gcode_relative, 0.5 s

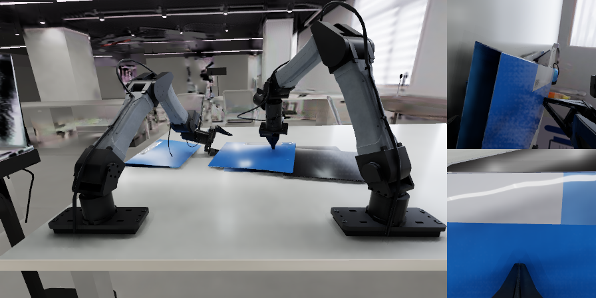R 420 -149 59, 33 -9 -94, -28 -96 -1, 1. L 500 39 47, 10 -95 -30, 6 -30 95, 83. Camera -408 8 307, 95 5 -30, 4 -100 -3

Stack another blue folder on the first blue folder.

T1 G91 G1 X0.0 Y0.4 Z0.0 A0.0 B0.0 C0.0 S0.2
T2 G91 G1 X-4.9 Y6.6 Z25.5 A-13.8 B-7.6 C-0.4 S62.8
